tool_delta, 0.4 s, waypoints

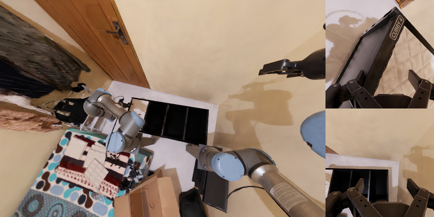R 391 322 238, 8 87 48, 98 1 -18, 88. L -619 1279 512, 40 86 31, 84 -48 26, 88. Camera 1598, -9 94 33, 100 10 0

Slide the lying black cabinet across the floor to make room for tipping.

L500506505499500500499
